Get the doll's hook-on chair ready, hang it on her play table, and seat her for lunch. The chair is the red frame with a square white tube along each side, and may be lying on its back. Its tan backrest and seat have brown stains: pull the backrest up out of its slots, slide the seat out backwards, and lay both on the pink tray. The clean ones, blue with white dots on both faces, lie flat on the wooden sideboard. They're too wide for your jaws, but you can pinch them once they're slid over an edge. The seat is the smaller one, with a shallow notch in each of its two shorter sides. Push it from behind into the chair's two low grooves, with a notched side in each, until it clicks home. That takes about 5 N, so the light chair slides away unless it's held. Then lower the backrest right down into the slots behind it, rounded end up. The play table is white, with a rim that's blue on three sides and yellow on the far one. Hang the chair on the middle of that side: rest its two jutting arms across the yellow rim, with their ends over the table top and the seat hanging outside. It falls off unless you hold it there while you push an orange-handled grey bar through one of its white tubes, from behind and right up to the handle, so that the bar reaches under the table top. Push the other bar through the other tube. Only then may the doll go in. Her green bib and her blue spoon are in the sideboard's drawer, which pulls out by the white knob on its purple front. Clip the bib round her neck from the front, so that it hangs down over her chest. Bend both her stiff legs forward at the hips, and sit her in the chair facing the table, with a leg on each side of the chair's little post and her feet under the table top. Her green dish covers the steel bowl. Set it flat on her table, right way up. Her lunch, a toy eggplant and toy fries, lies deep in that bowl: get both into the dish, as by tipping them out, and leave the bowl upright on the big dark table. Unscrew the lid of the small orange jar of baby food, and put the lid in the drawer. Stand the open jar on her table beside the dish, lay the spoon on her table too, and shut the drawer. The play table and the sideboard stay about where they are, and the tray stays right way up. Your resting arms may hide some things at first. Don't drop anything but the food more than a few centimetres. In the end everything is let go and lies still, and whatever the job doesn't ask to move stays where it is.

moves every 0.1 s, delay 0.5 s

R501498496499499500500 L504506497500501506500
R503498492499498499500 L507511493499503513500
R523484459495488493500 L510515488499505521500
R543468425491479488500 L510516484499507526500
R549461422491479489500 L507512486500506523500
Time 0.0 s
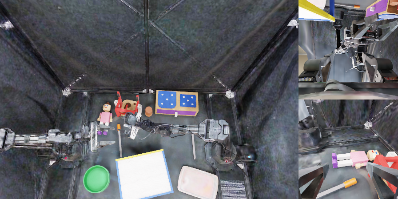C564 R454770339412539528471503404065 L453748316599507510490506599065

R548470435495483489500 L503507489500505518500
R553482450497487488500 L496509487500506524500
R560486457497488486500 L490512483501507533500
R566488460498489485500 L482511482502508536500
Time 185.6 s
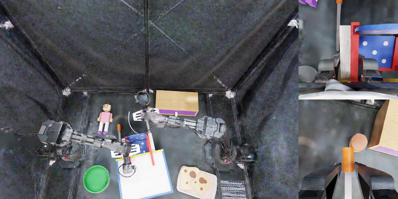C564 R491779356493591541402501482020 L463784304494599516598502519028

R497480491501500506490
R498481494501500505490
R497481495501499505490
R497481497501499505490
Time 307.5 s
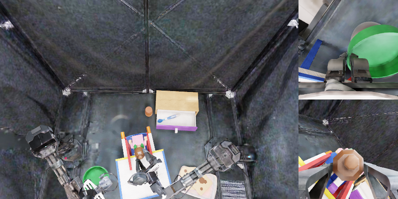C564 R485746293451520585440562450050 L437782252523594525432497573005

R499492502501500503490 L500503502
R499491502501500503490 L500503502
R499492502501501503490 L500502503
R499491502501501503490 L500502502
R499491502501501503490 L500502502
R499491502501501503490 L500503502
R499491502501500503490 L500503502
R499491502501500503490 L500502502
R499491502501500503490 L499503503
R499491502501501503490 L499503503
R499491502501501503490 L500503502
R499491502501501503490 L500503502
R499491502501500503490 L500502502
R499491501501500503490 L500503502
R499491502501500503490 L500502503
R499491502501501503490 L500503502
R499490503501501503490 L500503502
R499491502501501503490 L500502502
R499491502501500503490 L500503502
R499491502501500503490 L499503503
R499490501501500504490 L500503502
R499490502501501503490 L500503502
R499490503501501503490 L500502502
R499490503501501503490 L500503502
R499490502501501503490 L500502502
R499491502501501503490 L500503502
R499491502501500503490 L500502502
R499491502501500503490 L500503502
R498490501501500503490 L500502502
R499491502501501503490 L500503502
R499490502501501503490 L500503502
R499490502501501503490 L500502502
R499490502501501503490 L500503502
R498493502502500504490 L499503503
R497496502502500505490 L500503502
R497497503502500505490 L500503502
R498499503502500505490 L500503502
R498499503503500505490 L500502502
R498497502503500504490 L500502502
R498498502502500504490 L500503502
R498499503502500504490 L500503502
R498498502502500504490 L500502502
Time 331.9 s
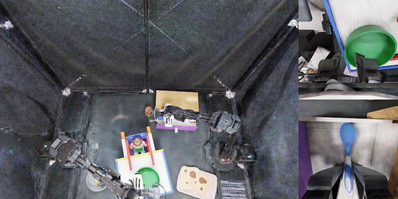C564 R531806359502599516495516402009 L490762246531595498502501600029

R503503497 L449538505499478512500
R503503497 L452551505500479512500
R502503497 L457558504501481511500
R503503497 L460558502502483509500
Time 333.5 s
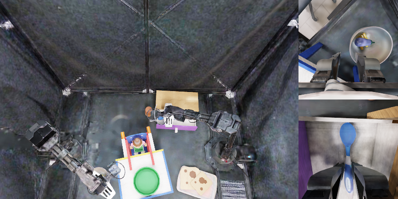C564 R531806359502599516495516402009 L439778254498600501425498566033

R502503497 L496508498502500503500
R502503497 L496508499502500503500
R502503497 L497508499502500503500
R502503497 L496508499502500503500
R503503497 L496508499502500502500
R502503497 L496508499502500503500
R503503497 L496508499502500503500
R502503497 L497508500502500503500
R502503497 L497508499502500503500
R502503497 L496508499502500503500
R502503497 L497508499502500503500
R502503497 L497508499502500503500
R503503497 L497508499502500502500
R503503497 L497508499502500502500
R502503497 L497508499502500502500
R503503497 L497508501503500503500
R503503497 L496509500503500503500
R503503497 L496508500503500503500
R503503497 L497508499502500503500
R504495496 L496515500502500503500
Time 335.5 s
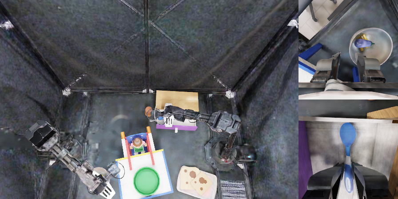C564 R531806359502599516495516401009 L438778254498600500425499566033

R505487495 L496523500502500503500
R509477490 L495528500503500503500
R511469487 L495531501503500503500
R509453488 L495533501503500503500
R507441489 L495533501503500503500
R497438476500488501491 L495532501503500504500
R491441462500478501491 L495531501503500504500
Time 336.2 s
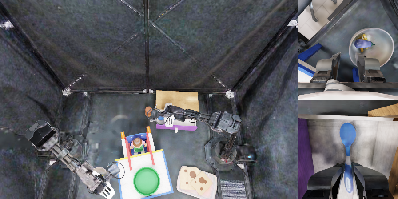C564 R532805359503599515495516401009 L438780254499600500425499566033

R485449445500468501491 L495527501503500504500
R484455436499463501491 L494524502503500504500
R485459433499460501491 L495518501503500504500
R485460432498460501491 L495515502504500504500
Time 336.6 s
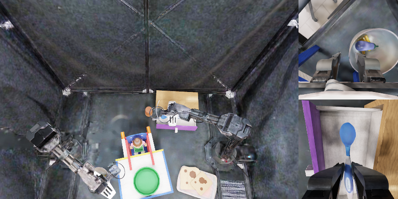C564 R535792356504599515494515401009 L438787254499600499425500566033

R485466431498459501491 L495513502504500504466
R485472430499459501491 L495512501503500504466
R486480430499459501491 L494512501503500504481
R486485430499459502491 L495511501503500503500
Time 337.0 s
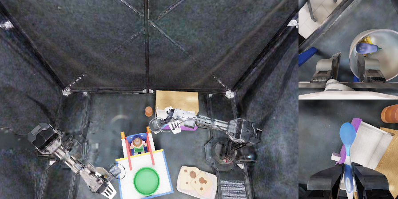C564 R531773338498599515534514407009 L438792254499600499425500566033

R486492431499459502491 L495511501503500503500
R486498432499460501491 L495511501503500504500
R487502437499464500491 L495511501503500504496
R488503444499468500491 L494511501503500503496
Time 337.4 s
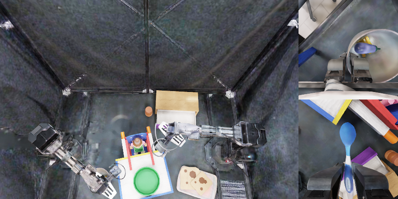C564 R525763315491599510576513436009 L438793254499600500425499566005

R491505454499474500491 L495511501503499503496
R493507462499478500491 L495511501503500504496
R495510474499486500491 L495512502503500504496
R497512483499492500491 L495511501503500503496
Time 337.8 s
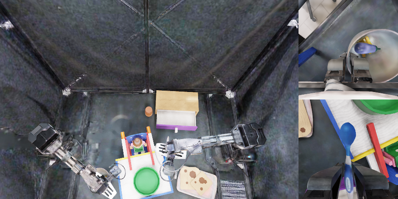C564 R520760295486599505596514476009 L438793254499600500425499566005

R499516490499496500491 L495511501503500503496
R502520493 L495511501503500504496
R502523494 L495511501503500504496
R503522496 L495511501503500504496
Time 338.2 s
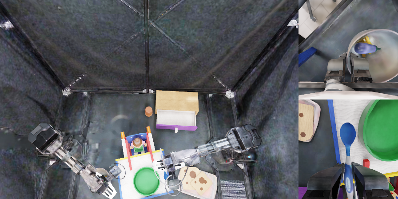C564 R516763279485599499598515513009 L438793254499600500425499566005

R503519496 L495511501503500503496
R503516496 L495511501503500503496
R504512497 L495511501503500503496
R503507496 L495511501503500504496
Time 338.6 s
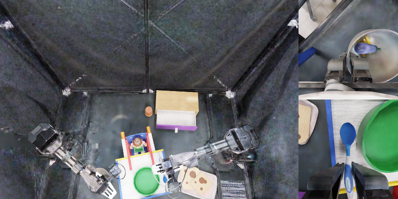C564 R515767276484599498597516517009 L438793254499600500425499566005

R504505496 L495511501503500504496
R504504496 L495511501503500504496
R503503496 L494512501503500504496
R503503496 L494512501503500504496
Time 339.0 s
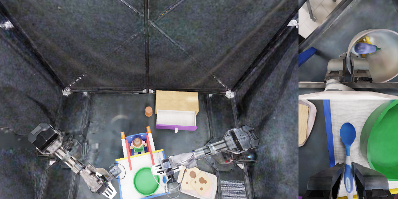C564 R514772276484599498597516517009 L438793254499600500425499566005

R504503496 L495511501503500503496
R503503496 L495511501503500503496
R504503496 L495511501503500504496
R504503496 L495511501503500504496
R503504497 L494511501503500504496
R503503497 L495511501503500503496
R503504497 L495511501503500503496
R504503496 L495511501503500504496
R503503496 L495511502503500504496
R504503496 L495511501503500503496
R504503496 L495511501503500503496
R503503496 L495511501503500504496
R503503496 L495511501503500504496
R503503496 L495511501503500504496
R503503497 L495511501503500503496
R503503496 L495511501503500503496
R503503498 L495511501503500504496
R503503498 L495511501503500504496
R503503498 L495511501503500504496
R503503497500499499514 L495497501503500503496
R503503497500499499510 L495483501503500503496
R503503498500499499507 L501463498501500501496
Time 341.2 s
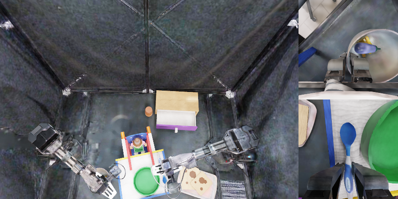C564 R515773276484599498597516517009 L438793254499600500425499566005

R502502498 L506451494499500499496
R505489499 L513442491497500496496
R507476499 L518437489496500494496
R507464501499502500500 L522434488495500493496
R508459502498503502500 L524433489494500493496
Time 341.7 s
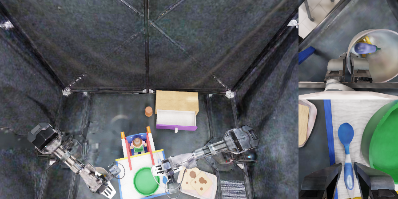C564 R515773276484599498597516518019 L437789255498600501425497566005

R513465514495517503500 L525433489494500492496
R519473525493531504500 L525433488494500492496
R522479535491539505500 L527439488494500492496
R524486539491541505500 L530446488494499493496
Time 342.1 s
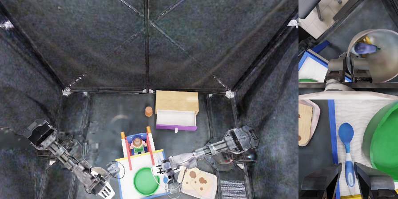C564 R516770276486599498597514518019 L442767252504600496425506566005

R525488539491542505500 L538458490494498491496
R524489538491542505500 L543468492493497490496
R524490538491542504500 L554483495492494488496
R524490538490542504500 L563492497491493485496
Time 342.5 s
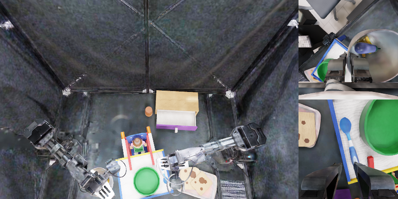C564 R521759281482598497598518493019 L450741249516598486427521565005

R524491538490542504500 L572504500489491483496
R524491538490542504500 L578513501488490481496
R524491538491542504500 L581521502488490482496
R524492538491542504500 L581524503488490482496
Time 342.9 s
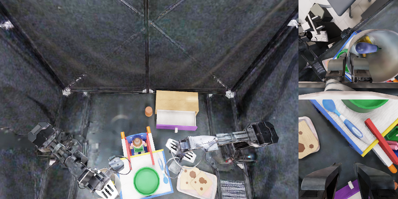C564 R530754294474597498579520442019 L462724246530593477429538560005

R523493536491540504500 L575525503489490484496
R522493535491537503500 L570524502489491485496
R518495528493531502500 L558523502490493485496
R515497523494527502500 L547521502490494485496
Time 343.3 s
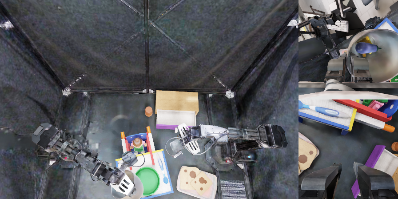C564 R538750307468595503537515408019 L486720247554578468435562544005

R511498517495520501500 L526519502491496484496
R508500514496515500500 L510518502492497484496
R506501510497511500500 L497512502493499486496
R504499507498508500500 L491503503495500487496
